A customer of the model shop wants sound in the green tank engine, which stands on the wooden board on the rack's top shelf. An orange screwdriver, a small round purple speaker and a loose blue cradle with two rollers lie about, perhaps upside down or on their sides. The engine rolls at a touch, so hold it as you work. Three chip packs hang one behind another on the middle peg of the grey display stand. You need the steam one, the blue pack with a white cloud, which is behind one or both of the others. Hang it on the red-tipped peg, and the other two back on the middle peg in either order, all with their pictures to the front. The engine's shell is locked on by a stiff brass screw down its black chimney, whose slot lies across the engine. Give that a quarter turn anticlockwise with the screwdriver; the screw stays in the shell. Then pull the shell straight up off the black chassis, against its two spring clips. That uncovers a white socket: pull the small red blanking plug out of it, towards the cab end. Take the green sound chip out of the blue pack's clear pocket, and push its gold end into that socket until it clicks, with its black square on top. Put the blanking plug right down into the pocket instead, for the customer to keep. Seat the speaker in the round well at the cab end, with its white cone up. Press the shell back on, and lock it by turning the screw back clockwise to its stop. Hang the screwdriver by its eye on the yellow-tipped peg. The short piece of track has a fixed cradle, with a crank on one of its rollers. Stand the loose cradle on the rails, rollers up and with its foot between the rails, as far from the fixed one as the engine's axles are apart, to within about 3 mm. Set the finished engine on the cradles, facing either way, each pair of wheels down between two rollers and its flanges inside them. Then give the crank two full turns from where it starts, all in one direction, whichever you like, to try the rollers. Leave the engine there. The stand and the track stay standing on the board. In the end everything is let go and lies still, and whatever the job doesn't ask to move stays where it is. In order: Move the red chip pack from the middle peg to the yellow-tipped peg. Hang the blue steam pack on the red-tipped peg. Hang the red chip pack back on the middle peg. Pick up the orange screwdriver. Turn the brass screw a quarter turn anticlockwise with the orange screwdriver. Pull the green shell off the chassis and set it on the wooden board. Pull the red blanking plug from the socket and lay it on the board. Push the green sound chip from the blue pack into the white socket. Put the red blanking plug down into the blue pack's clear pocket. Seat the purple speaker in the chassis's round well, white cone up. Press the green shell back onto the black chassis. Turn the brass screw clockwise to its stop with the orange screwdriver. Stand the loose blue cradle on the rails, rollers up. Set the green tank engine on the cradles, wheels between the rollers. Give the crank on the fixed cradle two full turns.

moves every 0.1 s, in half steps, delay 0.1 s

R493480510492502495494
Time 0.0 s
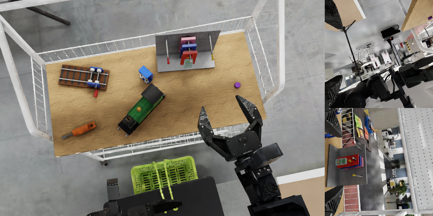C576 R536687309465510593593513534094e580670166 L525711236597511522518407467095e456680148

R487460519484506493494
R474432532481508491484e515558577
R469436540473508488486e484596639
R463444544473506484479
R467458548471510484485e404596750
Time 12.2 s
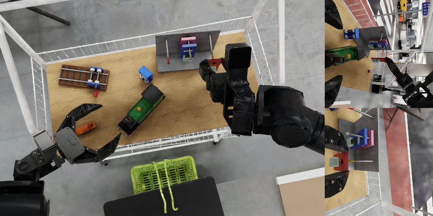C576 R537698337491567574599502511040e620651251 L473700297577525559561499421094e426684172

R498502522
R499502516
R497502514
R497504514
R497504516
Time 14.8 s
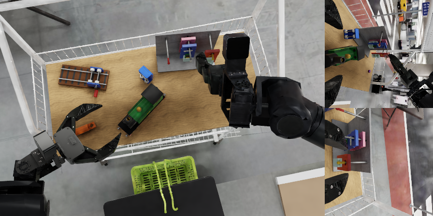C576 R535694339492567574599501510052e617652255 L473700297577525559561499421094e426684172

R465490484
R473494490
R474498492
R478500494502500498500
R484502495
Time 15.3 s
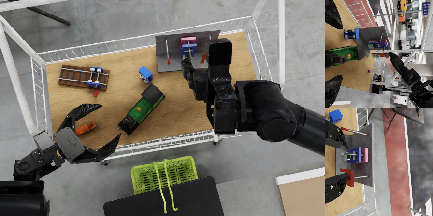C576 R526692336491567574599501512052e611657258 L473700297577525559561499421094e426684172

R484502495
R486500497e493494514
R486500497e493492516
R490502497
R494502500
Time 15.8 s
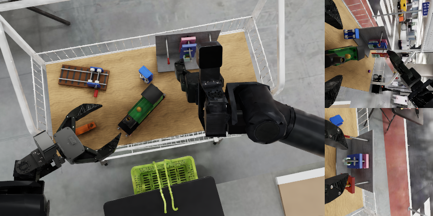C576 R522692334491566574599500512052e609657260 L473700297577525559561499421094e426684172

hold
hold
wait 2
R499504514
R498508530
R497512538
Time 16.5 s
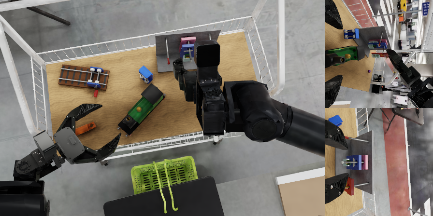C576 R521693336491567574599500512052e607658261 L473700297577525559561499421094e426684172

R497514538
R498514532
R500512524
R501512516
R499512512e499492508
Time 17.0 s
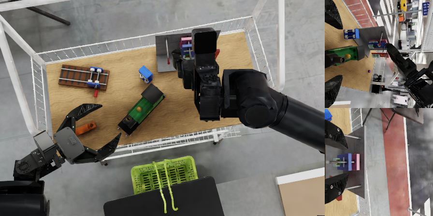C576 R521696345491566574599500511052e604658263 L473700297577525559561499421094e426684172

R499512510e499492508
R503510510
R503512510
R501510512
R500508506498500498460
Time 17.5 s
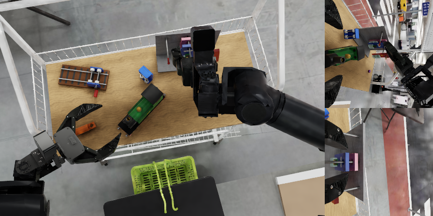C576 R520699347491566574599500512052e604657264 L473700297577525559561499421094e426684172

R500502502500500498460
R498500500500500500460
R498502498500500502461
R500500498500500502461
R500502498500498500461
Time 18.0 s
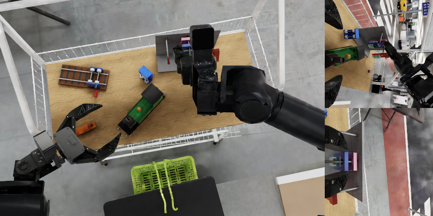C576 R520699348492566574599500511040e603658265 L473700297577525559561499421094e426684172

hold
hold
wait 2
R503498486
R506496472
R507496462
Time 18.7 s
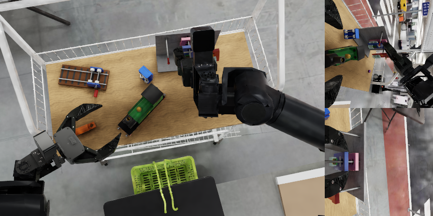C576 R520699345491567574599500512040e605657264 L473700297577525559561499421094e426684172

R505496462
R504496472
R503496480
R503496482
R503498490
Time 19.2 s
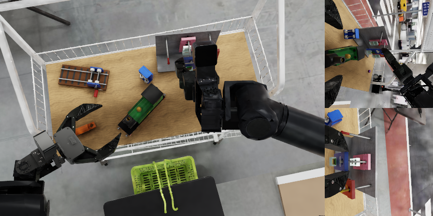C576 R521699337491567574599500512040e608658261 L473700297577525559561499421094e426684172

R503498492
R503498490
R503498488
R505498488
R505498490
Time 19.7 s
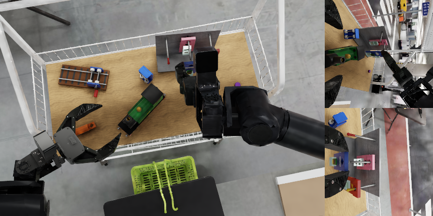C576 R522699334491567574599500513040e609658259 L473700297577525559561499421094e426684172

R505498490
R504498496e504490504
R504496500e501490508
R502494504
R500496504
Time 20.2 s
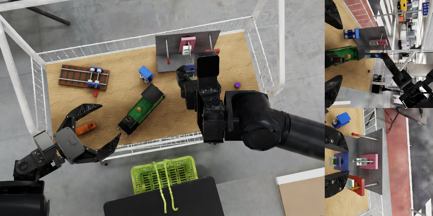C576 R522699332491567574599500513040e610657259 L473700297577525559561499421094e426684172

R502496504
R502496504
R502496504
R502498504
hold
hold
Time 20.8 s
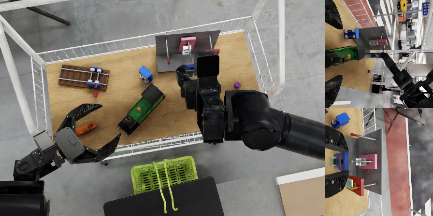C576 R522699332491567574599500512040e609657259 L473700297577525559561499421094e426684172

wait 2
R486496493
R473494484
R455498483
R455498491498500500490
R462500495
R470500498
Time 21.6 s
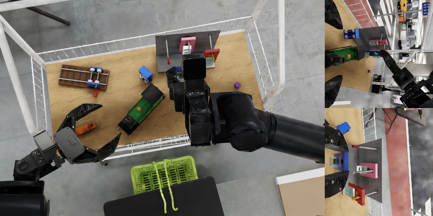C576 R514697330492567574599500511040e603661262 L473700297577525559561499421094e426684172

R476502496
R480500499
R482500499
R482502499
R482502497e487494515
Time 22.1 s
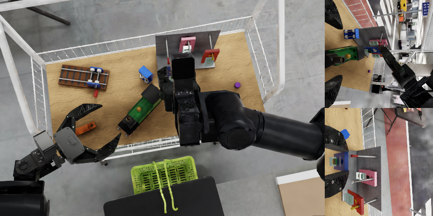C576 R509697330492567574599500511040e598663264 L473700297577525559561499421094e426684172

R484502497e489492515
R490500499
R494502498
R496502498
R498502498
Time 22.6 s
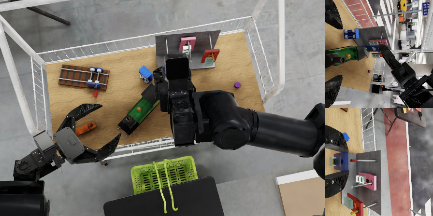C576 R507697330492567574599499511040e596662266 L473700297577525559561499421094e426684172

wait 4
R495502508
R493504518
R496504524
R498502524
R498500524
R498500526
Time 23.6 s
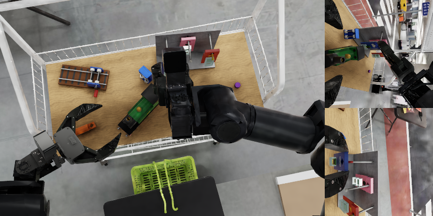C576 R506698334492567574599499512040e594662267 L473700297577525559561499421094e426684172

R498500528
R498500526e493484516
R498500522e495484516
R503502514
R503502512
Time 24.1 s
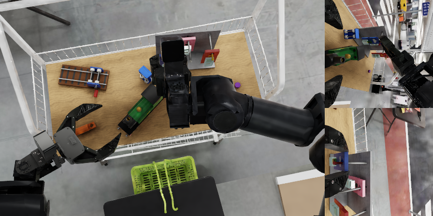C576 R505698340492567574599500512040e593659270 L473700297577525559561499421094e426684172

R503504514
R501504514
R499504514
R499502510
R500502504
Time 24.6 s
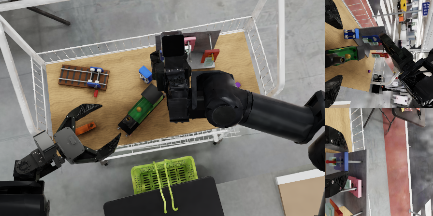C576 R505699343492567574599500511040e592659271 L473700297577525559561499421094e426684172

Re499492508
Re499492508
hold
hold
hold
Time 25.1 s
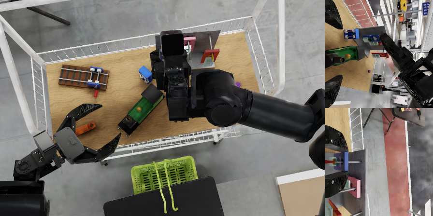C576 R505699344492567574599499511040e592658272 L473700297577525559561499421094e426684172

R500500500500500498514
R500500498500500498513
R500500500500500500511
R500498502500502500506
hold
hold
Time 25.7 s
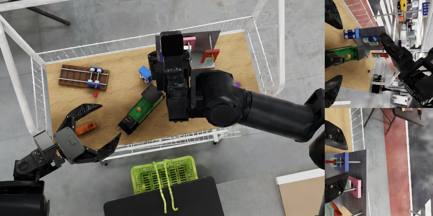C576 R505699344492567574599499511051e592658272 L473700297577525559561499421094e426684172

hold
hold
R503484488
R502468476
R526462474
R550466475
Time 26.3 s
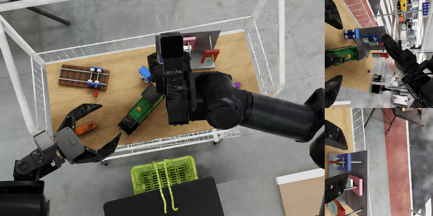C576 R506695340493567573599499511051e594657272 L473700297577525559561499421094e426684172

R541480485
R539492491
R561500494e564466476
R562500496e562462476
R553500494500498500500
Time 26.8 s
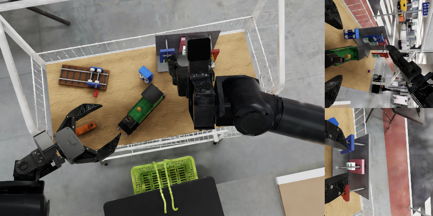C576 R521692338493567574599499510051e607650267 L473700297577525559561499421094e426684172

R549500493
R550500498
R536500497
R520500497
R518500497
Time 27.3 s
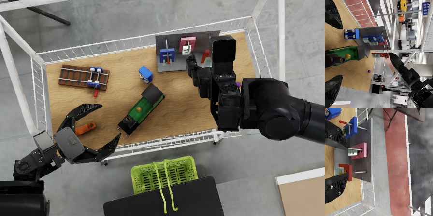C576 R531692337492567574599499511051e617643262 L473700297577525559561499421094e426684172

R518500497
R520500497
R514500497
R514500497
R516500499
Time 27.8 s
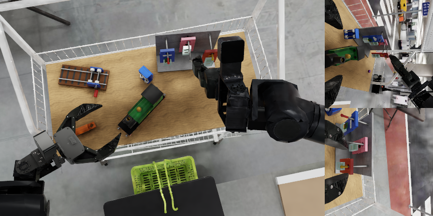C576 R535692337492567574599499511051e620641259 L473700297577525559561499421094e426684172

R516500497502500502500
R512500499
R506502496
hold
hold
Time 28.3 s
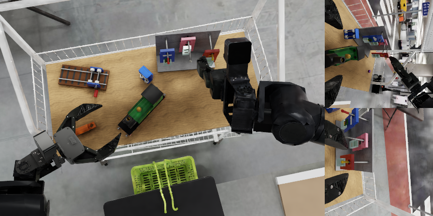C576 R537692337491567574599500511051e622640258 L473700297577525559561499421094e426684172

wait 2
R499508512
R498516522
R498520522
R499516516
R499514512
R499514510
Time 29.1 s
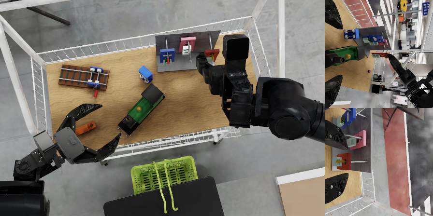C576 R537696341491566574599500511051e621641258 L473700297577525559561499421094e426684172

R497514510
R497514510
R497514510
R500510506
R500504502498500500460
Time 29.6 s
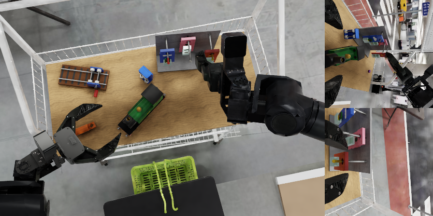C576 R536698343491566574599500511051e620642259 L473700297577525559561499421094e426684172

R498502500498500500460
R498500502500500498460
R500500502500500500461
R500500502500500500461
R500502500500500500461
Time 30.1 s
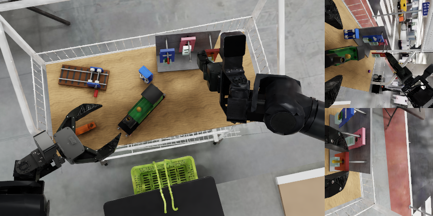C576 R536699343491567574599500511040e619643259 L473700297577525559561499421094e426684172

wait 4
R501498490
R501496482
R504498478
R503498480
R503500480
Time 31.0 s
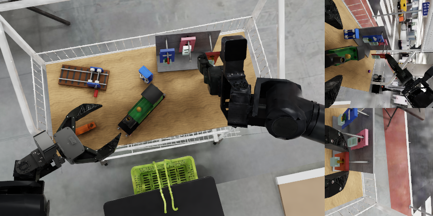C576 R536698340491567574599500511040e620642258 L473700297577525559561499421094e426684172

R503500480
R503500486
R501500488
R503500486
R503500486
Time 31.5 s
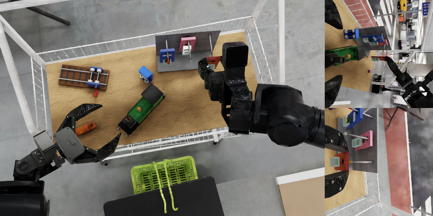C576 R537698337491567574599500511040e622641257 L473700297577525559561499421094e426684172

R503500488
R503500486
R503502486
R503500492
hold
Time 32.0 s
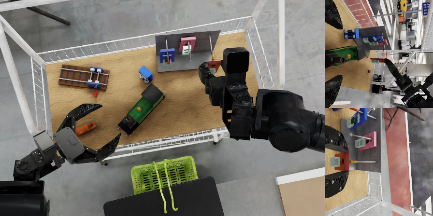C576 R537698334491567574599500511040e623641256 L473700297577525559561499421094e426684172

hold
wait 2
R487498491
R473496484
R455496487
R456496495
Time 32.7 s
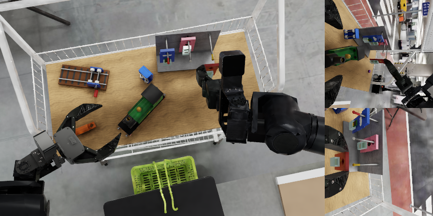C576 R534698332492567574599500511040e621643257 L473700297577525559561499421094e426684172

R462498499
R470498500
R476498502
R480498503
R484498501498500500490
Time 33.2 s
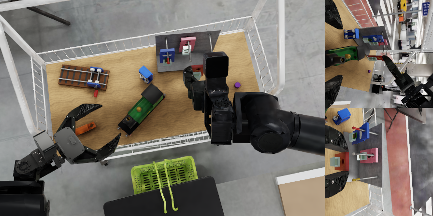C576 R526698331492567574599500511040e615648261 L473700297577525559561499421094e426684172

R484498501
R484498503
R484498501
R488500501
R494500502
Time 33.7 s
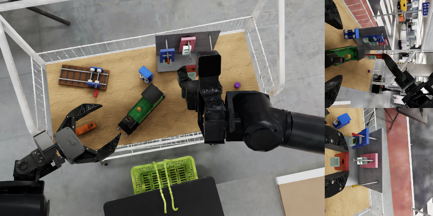C576 R522697331492568573599500511040e612650263 L473700297577525559561499421094e426684172

hold
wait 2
R497500510
R497502520
R496502524
R498500524
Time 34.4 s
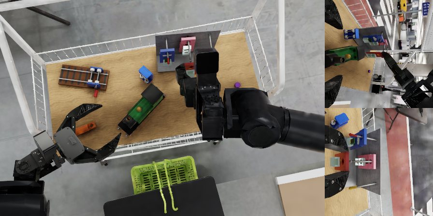C576 R522698334492568573599500511040e610651264 L473700297577525559561499421094e426684172

R496498524
R498498526
R497500516
R499500514
R497500514
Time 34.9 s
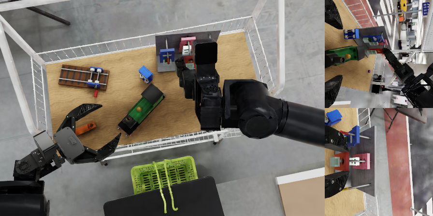C576 R521698338492568573599500511040e609651265 L473700297577525559561499421094e426684172

R499498516
R497498510
R497500510
R497502514e497490508
R499502516e497488510
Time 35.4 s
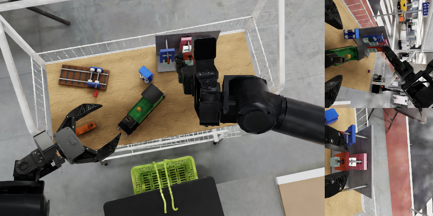C576 R521698341491568573599500511040e608651266 L473700297577525559561499421094e426684172

R501500510
hold
hold
hold
R502500500500500500514 L492506497495502508495
R500500500500500500513 L482510497491504515495
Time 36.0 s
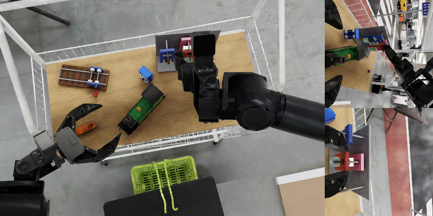C576 R521699343491568573599500512040e608649267 L473701297577526559561499421094e425684173

R501480484500500500511 L474510496488506525490
R502462468500500500506 L468512494484506533492
R506440472512500505500 L467510492484508535488
R512430479520502505500 L468510492484508533491
R507460482512500503500 L482506497491504519494
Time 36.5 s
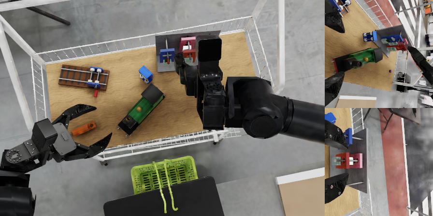C576 R523688338492562578600501510051e611647266 L464706295568556548557502418080e412678180

R504462502514500505500 L488502497493504516491
R514446523522504508500 L480512493487504519493
R516442523521504510500 L478506496488506521494
R517442521522502508500 L478506496488506523491
R516438523524502508500 L478510494488506523493
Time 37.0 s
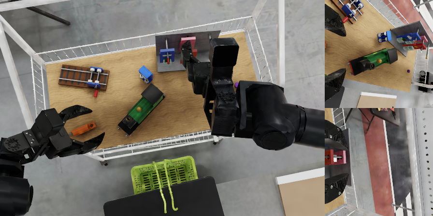C576 R526676342490549587600505508051e616644263 L459709294559569541554503416071e404673187

R514442523522504508500 L480508497490506521495
R516444523522504508500 L478510494488506523491
R516438523523502510500 L476510494486506525492
R519442521524504508500 L478508496488506521494
R515442515524502508500 L478510496488504521491
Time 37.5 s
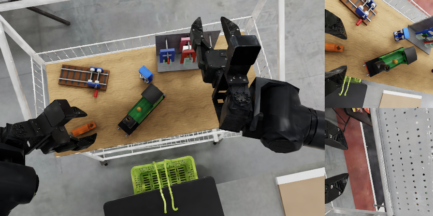C576 R530660349490528595599511507051e619641260 L453712292545584529549504413060e398665199

R513438511524500508500 L472512494486504525493
R516440507522502506500 L478510496488506523495
R512438499522500506500 L476510498488504523491
R510434495524500506500 L474512494486504523493
R511436493524500506500e507506486 L474510496486506523494
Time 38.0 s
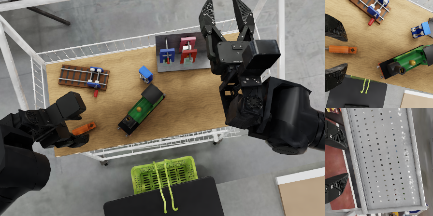C576 R535641351491504599598515509051e622639257 L446715290525595516545503411049e394656212

R509438493524500506500e507506486 L472512496486504523491
R511434493524500506500 L474512496486504523493
R511436493522498504500 L476512496488506523495
R513434493524498504496 L478510496491504519493
R513432493526500506500 L480508497489504517494
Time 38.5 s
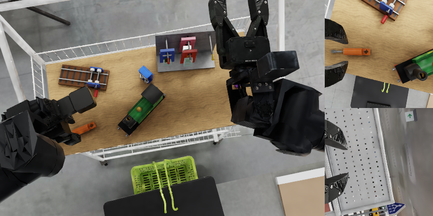C576 R537625349490484598598517513051e624639255 L439718289508600505542501409041e395648222

R512438495522500506500e500508494 L482508497491504515500
R511440487524500504500 L490504501495502510500
R510434479528500504500
R505448482522498504500
R506450474522498502500
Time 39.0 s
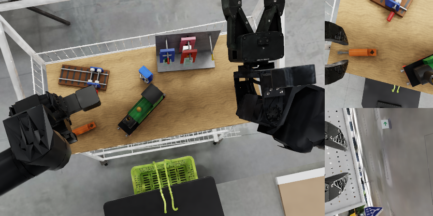C576 R540606345490459591597518518048e625639254 L436719289500600500540500408036e396644228

R507446462526498500500
R505454464522498500500
R505454464522498500500
R503446458526496502500
R503452464522496502500
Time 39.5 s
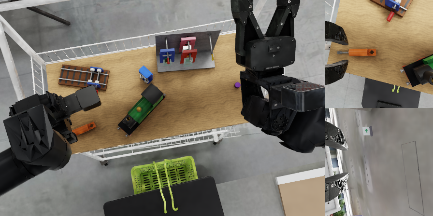C576 R541594336489441580596514523048e626637253 L437719289500600500540500408036e396644228

R504456468522498500500
R504456468522500500500
R504464474518500499500
R504468476516498501500
R503482488508498501500
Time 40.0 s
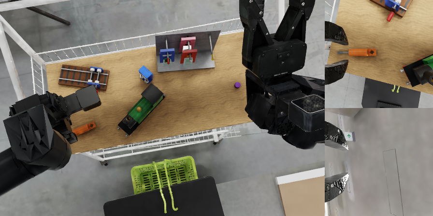C576 R541583328487427567596509528048e626636253 L437719289500600500540500408036e396644228

R503486492506500500500
R503482488508500501500e500508496
R503482488508500501500
R503488490506500500500
R501490490506500500500
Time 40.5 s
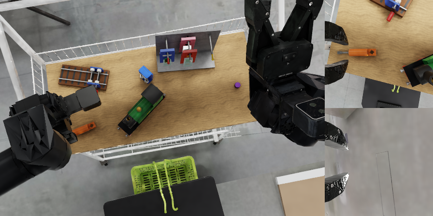C576 R542579325487423562596507529048e626637252 L437719289500600500540500408036e396644228

R501490492506500500500
R501488492506500500500
R501488492
R500492496
R500496498
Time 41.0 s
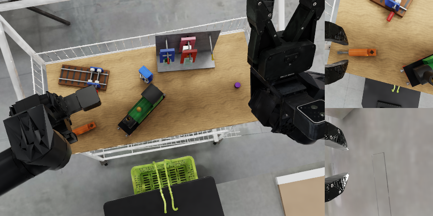C576 R542576323487420559596506529048e626637253 L437719289500600500540500408036e396644228

hold
hold
L500518500
L498532502500498500500
L498536500
L500522500
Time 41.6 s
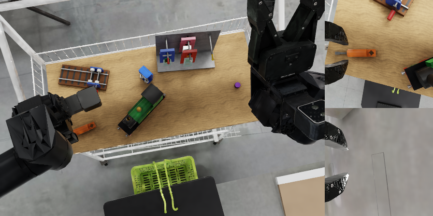C576 R542576323487420559596506529048e626637253 L436723289499600500541500409036e397646227

L500518498
L500518500
L500518498
L502516500
L502516500
